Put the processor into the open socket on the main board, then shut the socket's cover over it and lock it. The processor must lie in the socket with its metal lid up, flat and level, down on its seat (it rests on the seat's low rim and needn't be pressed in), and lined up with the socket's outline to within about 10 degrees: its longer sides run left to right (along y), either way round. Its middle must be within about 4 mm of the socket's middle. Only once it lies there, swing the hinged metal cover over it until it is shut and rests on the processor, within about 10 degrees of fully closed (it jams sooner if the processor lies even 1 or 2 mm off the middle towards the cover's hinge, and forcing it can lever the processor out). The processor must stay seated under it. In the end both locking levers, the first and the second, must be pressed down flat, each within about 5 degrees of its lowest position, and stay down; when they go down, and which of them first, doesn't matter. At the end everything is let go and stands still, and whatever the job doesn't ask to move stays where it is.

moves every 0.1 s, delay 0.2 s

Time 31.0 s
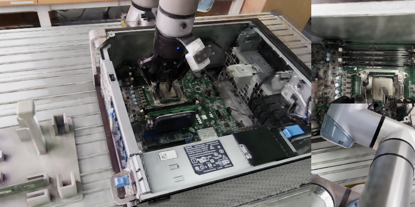C547 R513617366500600500596500530030

R495493498
R494488499
R496485499
R497485499
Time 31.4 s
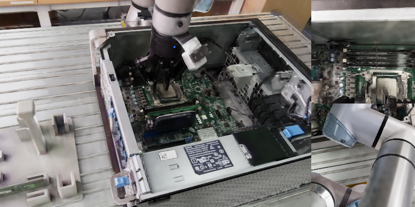C547 R511615366500600500596500530030

R498491499
R499497500
hold
hold
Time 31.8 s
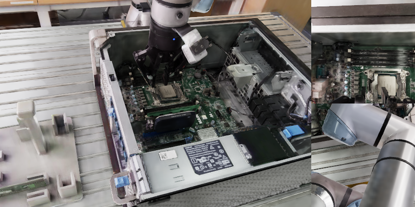C547 R511612366500600500596500530030

R493499499502500503470
R487498499503500506470
R483497498504500509472
R488498499503500507487
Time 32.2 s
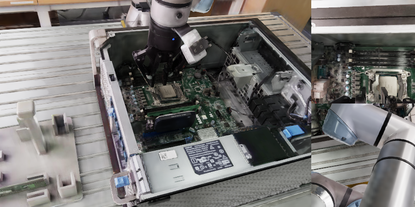C547 R508611365497600502595503530013

R488498498504499507500
R487498499504499507500
R484497498504499509500
R487498499503500507500
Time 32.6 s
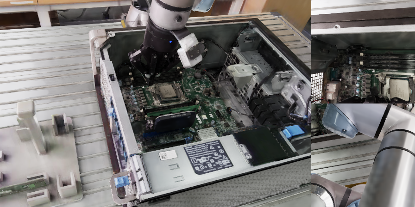C547 R503610365485599507594512531000

R487498498504499507500
R486498499504499507500
R484497499505499509500
R488498500503500507500
